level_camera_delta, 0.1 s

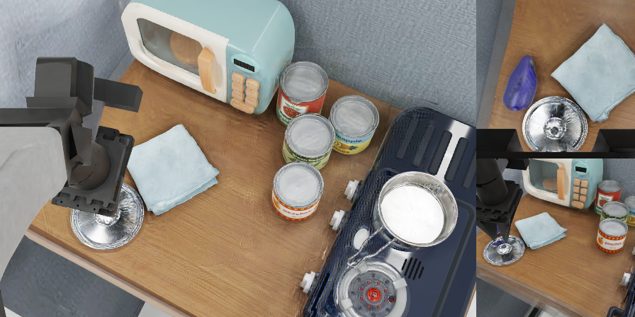R -179 718 253, 5 97 26, 97 0 -22, 27. Camera 769, 0 91 41, 100 0 0

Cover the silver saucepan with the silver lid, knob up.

R500525506500500500499
